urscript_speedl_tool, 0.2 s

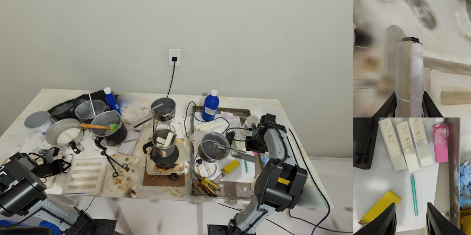R 406 751 416, 7 98 19, 98 -3 -19, 37. L -562 834 354, 22 81 54, 92 -35 16, 27. Camera 869, 2 77 64, 100 -2 0

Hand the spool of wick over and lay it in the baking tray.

speedl(in_tool([0.102, -0.104, -0.267, 0.01, 1.02, 0.13]), a=5) # right
rq_move(144) # right
speedl(in_tool([0.002, 0.150, -0.197, 0.41, 0.46, -0.32]), a=5) # left
rq_move(255) # left
